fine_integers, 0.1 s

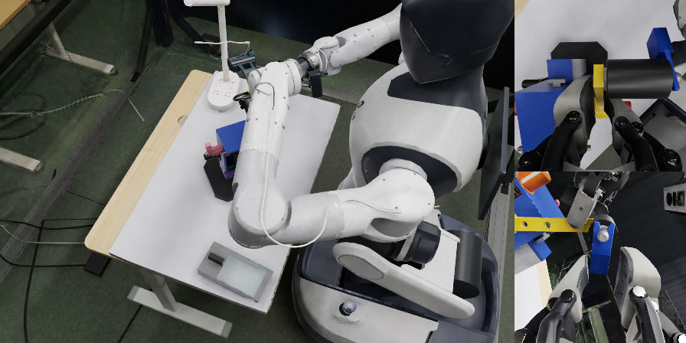R 393 -83 329, 48 86 16, 30 -34 89, 26. L 409 -11 316, 37 -38 -85, -72 -69 -1, 7. Camera 110 743 1244, 19 -51 -84, -94 -35 0
39321,-8272,32921,9174,17799,23590,2553,40918,-1087,31619,26029,-11194,7520,686

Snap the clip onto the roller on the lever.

39498,-8395,32787,9246,17780,23531,2589,40924,-1081,31619,26014,-11203,7518,0
